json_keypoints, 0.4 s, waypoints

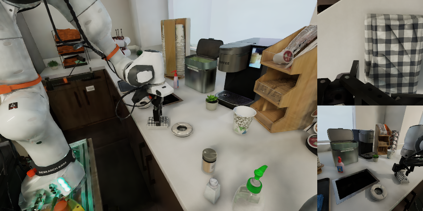R 450 56 27, -1 0 -100, 53 85 -1, 88. Camera 202 -547 484, 34 80 -49, 90 -43 -9
{"arm": {"points": [451.5, 55.9, 146.6, 421.3, 9.9, 27.1, 478.9, 101.2, 26.1]}}

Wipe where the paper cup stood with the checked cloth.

{"arm": {"points": [446.6, 55.9, 145.4, 417.8, 10.0, 25.5, 475.4, 101.4, 25.3]}}
